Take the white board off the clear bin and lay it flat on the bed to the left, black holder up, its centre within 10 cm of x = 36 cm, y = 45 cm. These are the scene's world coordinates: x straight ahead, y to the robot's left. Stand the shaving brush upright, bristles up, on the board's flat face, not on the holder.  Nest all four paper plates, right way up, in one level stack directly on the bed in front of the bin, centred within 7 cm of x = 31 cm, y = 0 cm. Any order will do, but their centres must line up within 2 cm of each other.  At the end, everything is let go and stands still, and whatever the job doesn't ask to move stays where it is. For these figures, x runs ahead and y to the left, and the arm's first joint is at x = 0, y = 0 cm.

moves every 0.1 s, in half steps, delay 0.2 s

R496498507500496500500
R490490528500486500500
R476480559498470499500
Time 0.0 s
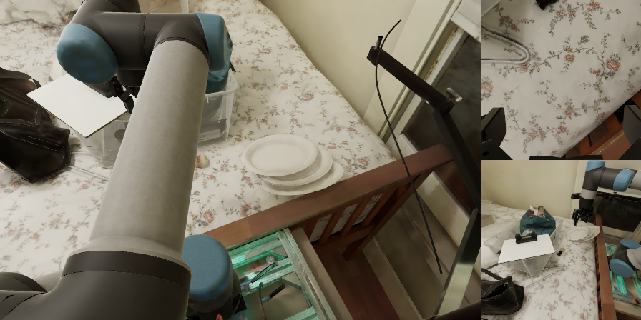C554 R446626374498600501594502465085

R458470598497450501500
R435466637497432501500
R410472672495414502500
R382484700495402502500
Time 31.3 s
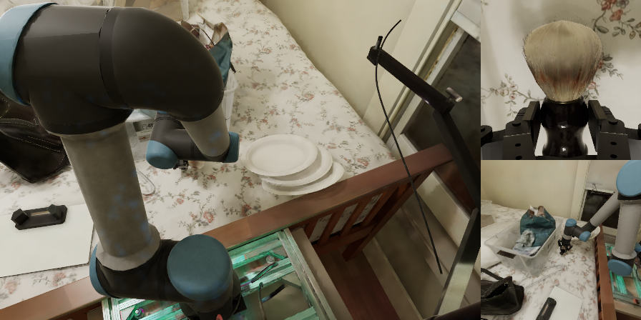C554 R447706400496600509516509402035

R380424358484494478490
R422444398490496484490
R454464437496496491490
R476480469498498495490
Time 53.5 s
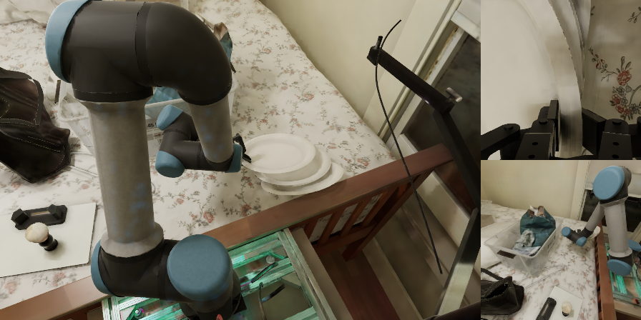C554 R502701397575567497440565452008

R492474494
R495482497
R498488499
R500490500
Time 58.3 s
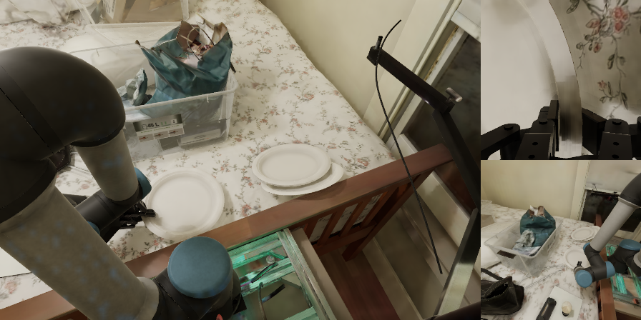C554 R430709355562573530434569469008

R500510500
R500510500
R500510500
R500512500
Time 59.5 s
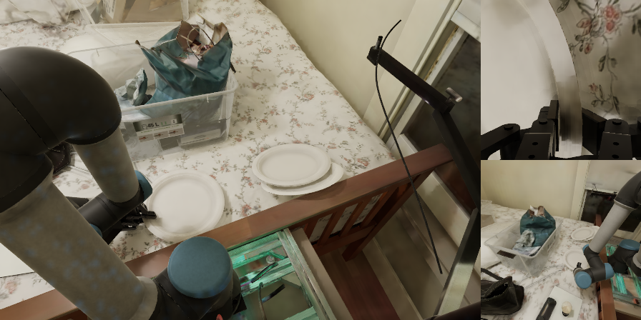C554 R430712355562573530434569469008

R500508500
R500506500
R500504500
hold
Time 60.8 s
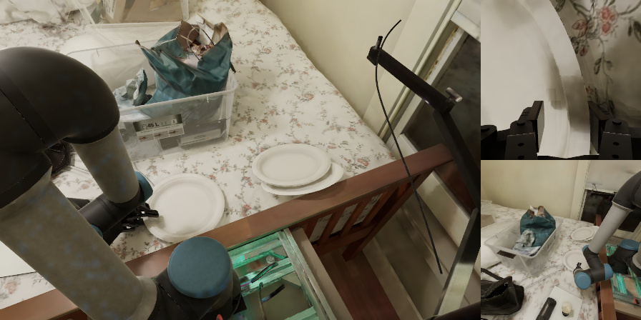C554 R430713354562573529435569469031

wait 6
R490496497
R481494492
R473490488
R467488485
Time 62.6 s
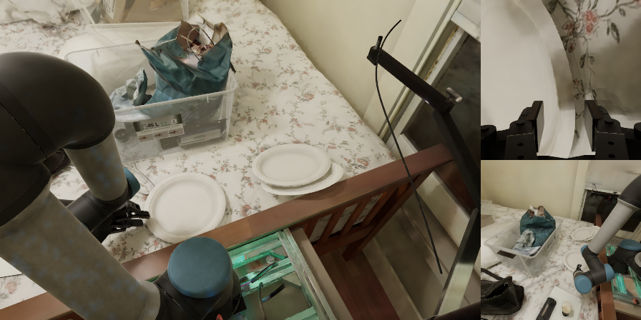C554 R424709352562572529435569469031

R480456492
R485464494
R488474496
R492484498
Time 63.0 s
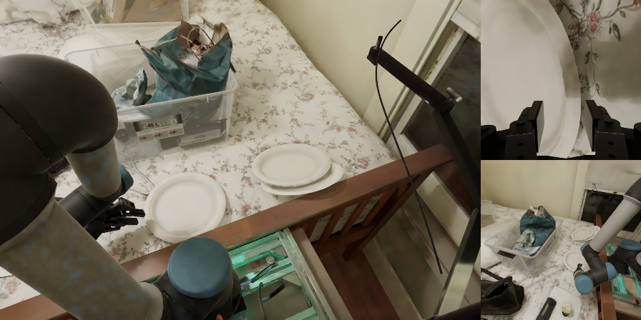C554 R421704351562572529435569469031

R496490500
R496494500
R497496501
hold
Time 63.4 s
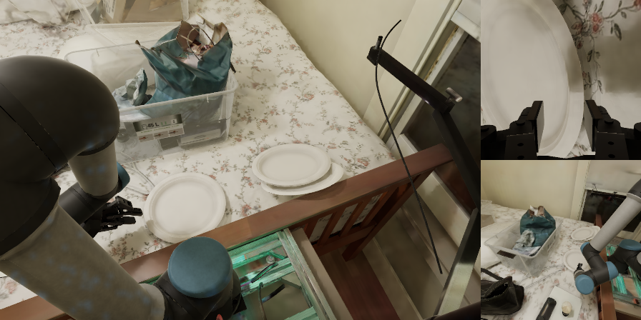C554 R421702350562572529435569469031

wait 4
R505502507
R516502526496502498500
R536502557493504496500
R563502592488506493500
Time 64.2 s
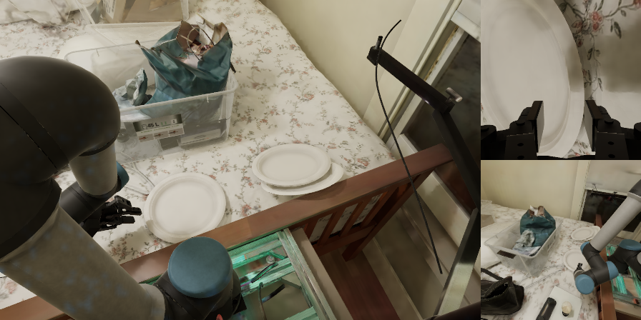C554 R420702351562573530434569469031

R593502623485508490500
R630500649481510488500
R665500663476514485500
R702498667473516483500
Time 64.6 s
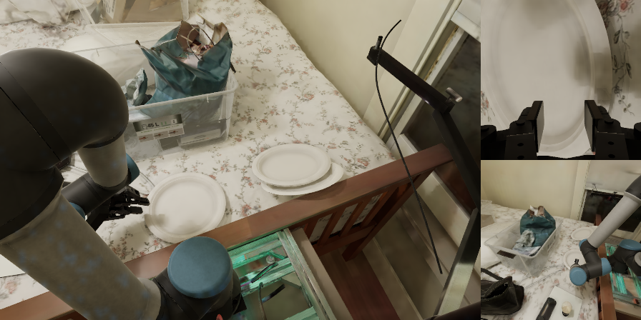C554 R427701360564572525435569467031

R667498626477514488500
R690496616475514487500
R711494602474516489500
R739492591471518487500
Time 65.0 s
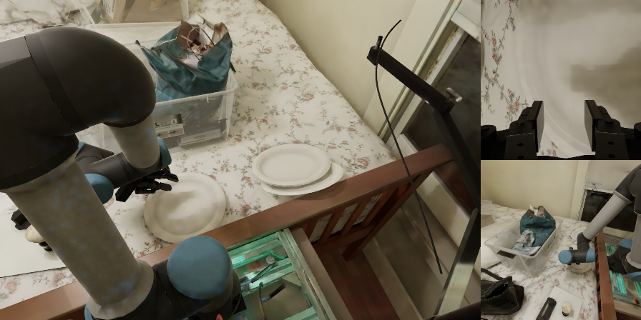C554 R446701379569571515437569464031

R696494566476514490500
R703494548476514490500
R699494530475514491500
R696492517475516491500
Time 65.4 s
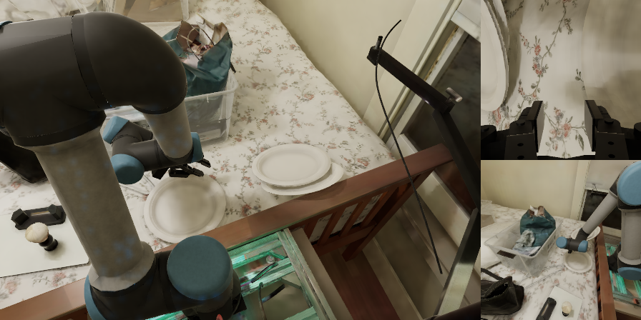C554 R474700391574568502438568461031

R680494506477514492500
R640496499480512494500
R595498496486508497500
R556500496492504498500
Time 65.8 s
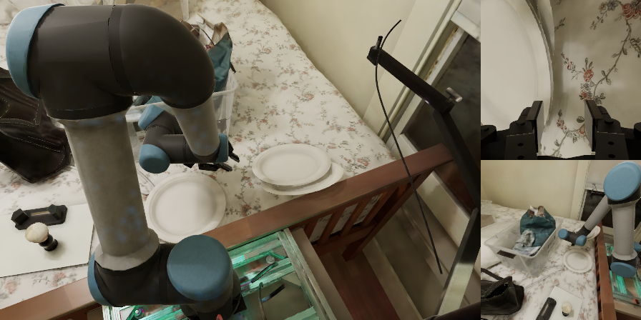C554 R494699394575565492438567458031

R530502495
R515502497
R508502497
R505504496
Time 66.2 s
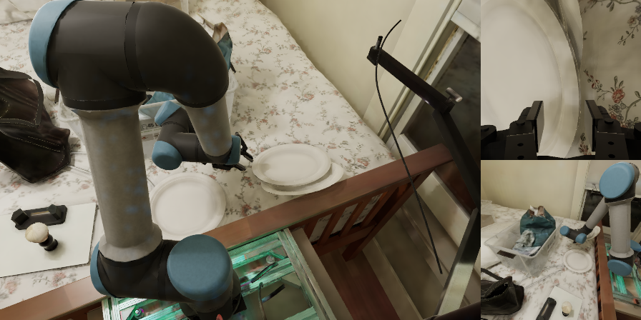C554 R502698394576564488438565457031

R503504495
R502504496
hold
hold
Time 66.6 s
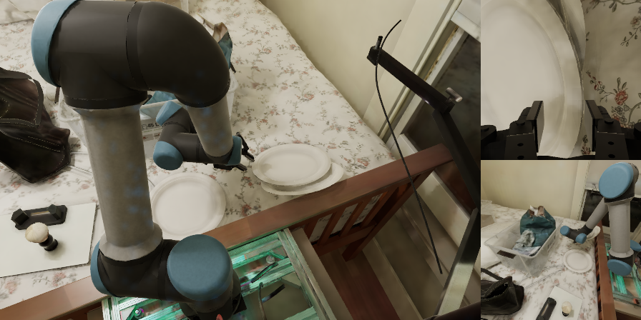C554 R503699393576564488438565457031

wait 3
R504508500
R509518500
R516526499
R519532499501500498500
R523534499
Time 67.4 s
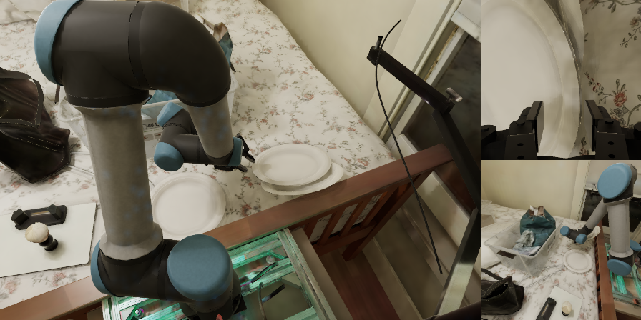C554 R504700393576564487438565457031

R524536497
R527534496
R530532495
R531530496
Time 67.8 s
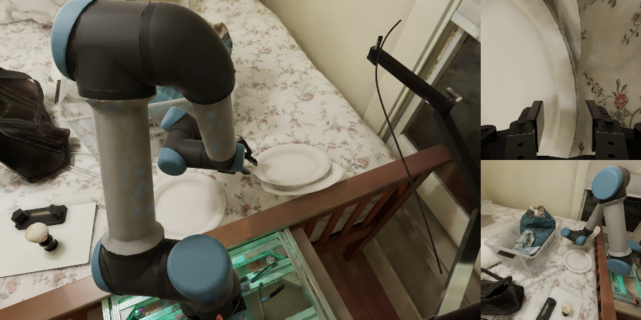C554 R506704393576564488438566457031

R531528496
R530524495
R527522496
R520516497
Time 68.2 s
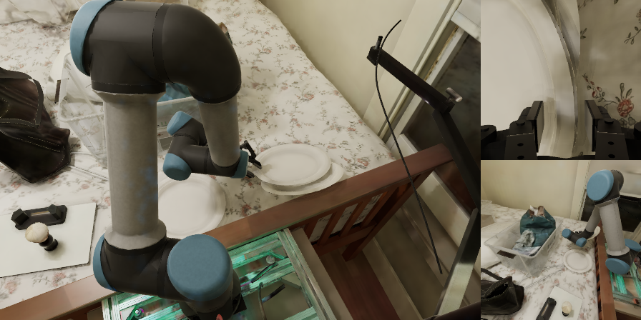C554 R510708392576563488438566457031

R513510498
R507506499500500500469
R504502500500500500469
R503502499500500500469
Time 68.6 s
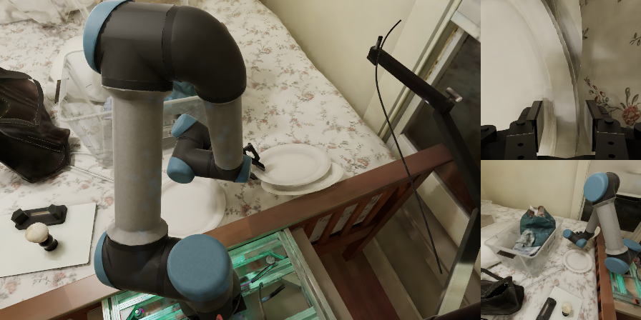C554 R512710392576563488438566457031

hold
R500500500500500500481
R500502500500500500482
R500502500500500500482
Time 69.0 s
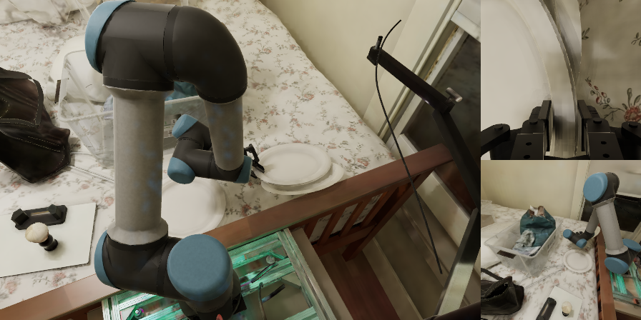C554 R513710392576563488438566457018

R500502500500500500482
hold
hold
hold
hold
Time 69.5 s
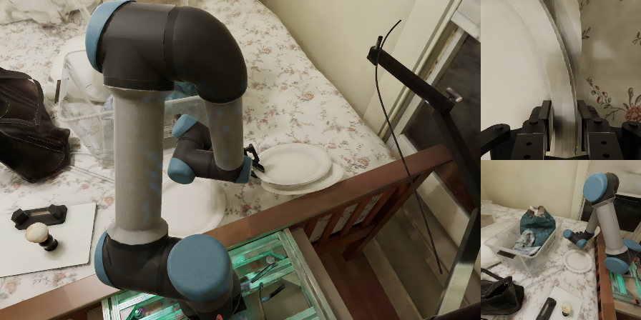C554 R513710392577563488439567458018

R498492499
R497482501
R495474502
R493466501
R491464500
R489462499
R488460498500500500486
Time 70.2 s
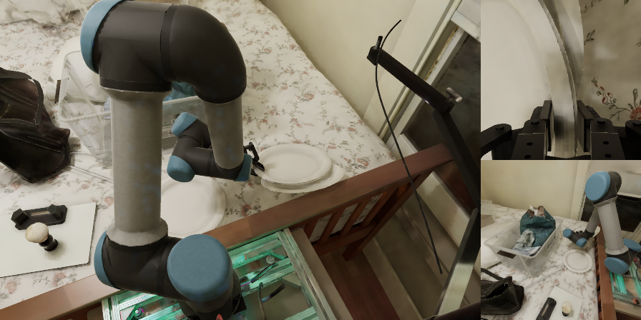C554 R513707392577563488439566458015

R486460497500500500491
R484458496500500500491
R484458496500500500491
R488466498
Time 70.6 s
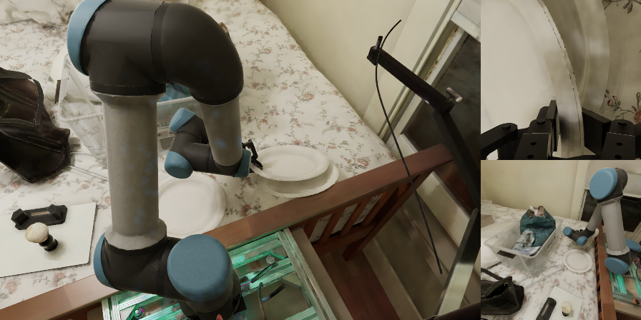C554 R512703392577563488438566457009

R491476500
R494484499
R496490500
R497492501
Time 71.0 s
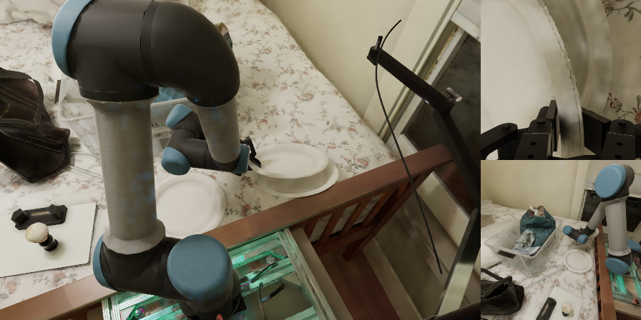C554 R510699392576563487438566457009

R497494501
R497494501
R499496502
hold
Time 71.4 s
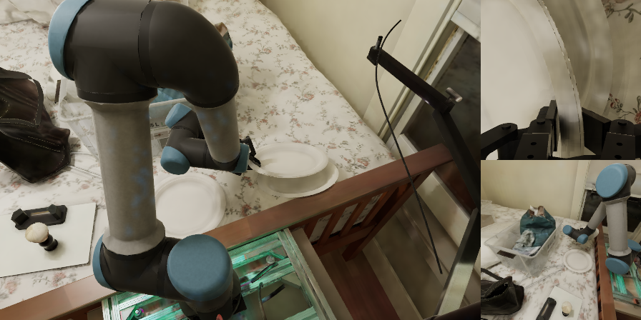C554 R510698391577563487438566457009

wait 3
R490502502
R466502505506498501491
R427504507512494504491
R379504507518490505491
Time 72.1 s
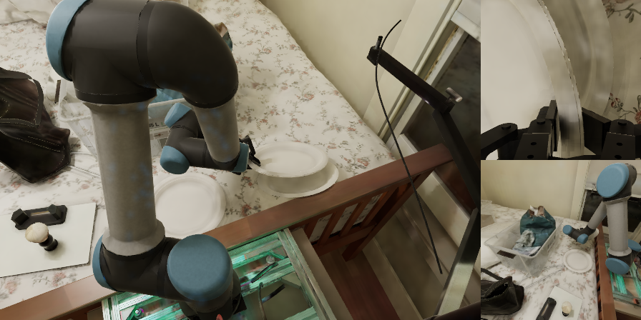C554 R509698392577563488438566457009

R334506499525488509491
R292506483528484510491
R263506461533484515491
R245506434535482516491
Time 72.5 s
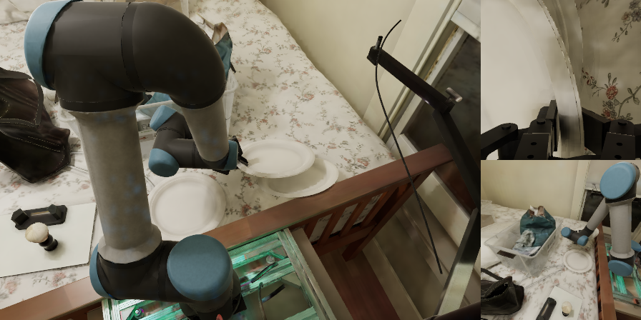C554 R497698392576565495439568460009

R302504439527486514491
R303504419527488514491
R310504398526488516491
R307504374525488517491
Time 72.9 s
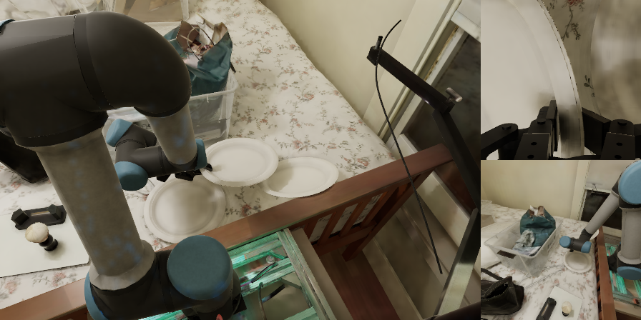C554 R469699387572569509437570465009

R313504357525488517491
R336504348522488518491
R364502354518490516491
R395502373516492513491
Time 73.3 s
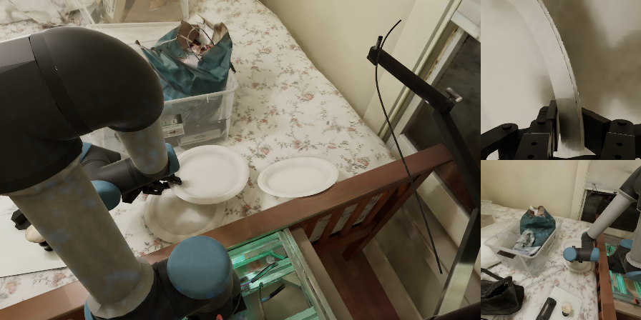C554 R443699372566572521434569469009

R428500401511494510491
R456500434508498506491
R476502460
R489502478
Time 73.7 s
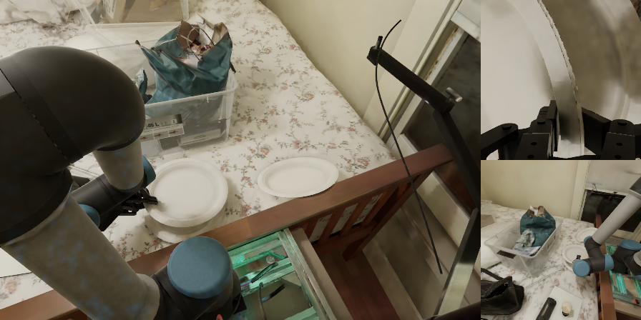C554 R431699358561574528432567471009

R497502489
R498502495
hold
hold
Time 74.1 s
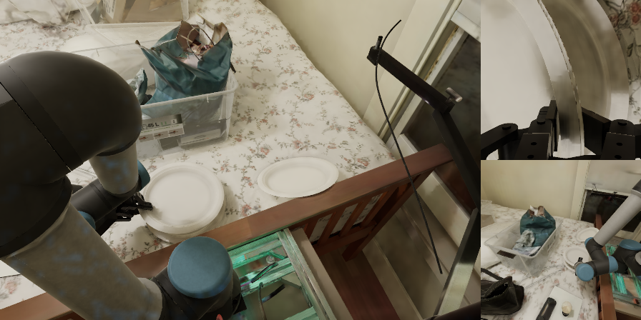C554 R430699355560574529431567472009

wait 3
R502506501
R502512501
R502516501
R502516501
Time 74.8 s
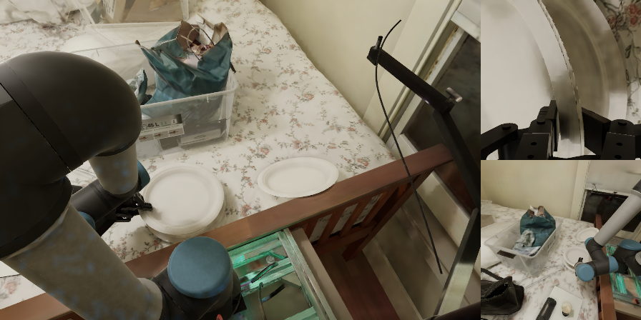C554 R430700355560575529431567472009

R502516501499502502491
R502516501
R502516501
R502516501
